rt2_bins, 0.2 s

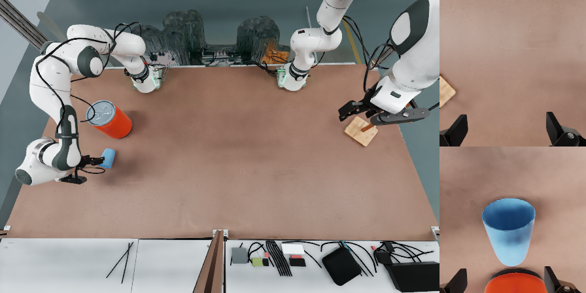R 579 -693 122, -47 7 -88, -13 -99 0, 89. L 546 496 502, -1 6 -100, 9 -99 -7, 89. Camera 854 33 1067, -34 -2 -94, 0 100 -2

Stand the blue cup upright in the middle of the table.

0 127 127 110 128 128 128 0 128 128 128 128 128 128 0
